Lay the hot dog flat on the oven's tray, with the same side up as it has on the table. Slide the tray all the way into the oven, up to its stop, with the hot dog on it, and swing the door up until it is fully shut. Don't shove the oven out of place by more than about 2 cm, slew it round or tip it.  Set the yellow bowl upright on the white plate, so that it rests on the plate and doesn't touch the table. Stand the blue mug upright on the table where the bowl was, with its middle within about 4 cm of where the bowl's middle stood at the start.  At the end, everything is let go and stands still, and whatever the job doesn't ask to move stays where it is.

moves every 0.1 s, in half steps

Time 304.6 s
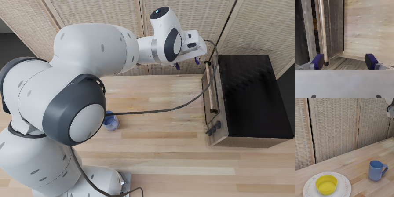C563 R531669374542591498591458496080e448572286

hold
hold
hold
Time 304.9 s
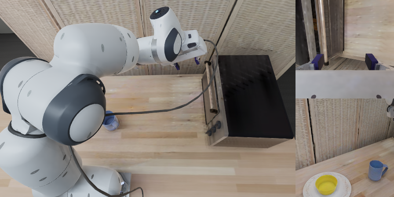C563 R531669374542591498591458496080e448572286

done
